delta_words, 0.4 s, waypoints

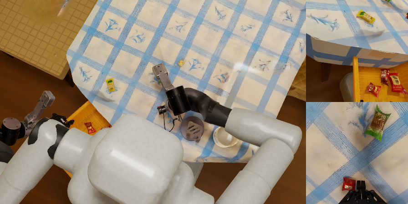R 54 1392 222, -9 99 8, 93 6 36, 1. L -317 1455 181, 65 72 23, 62 -33 -71, 4. Camera 1400, 0 98 17, 100 0 0

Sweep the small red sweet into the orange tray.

R left 56 up 1 near 20 tipnear 1 cw 4 tipleft 3 open 1 L right 0 close 4
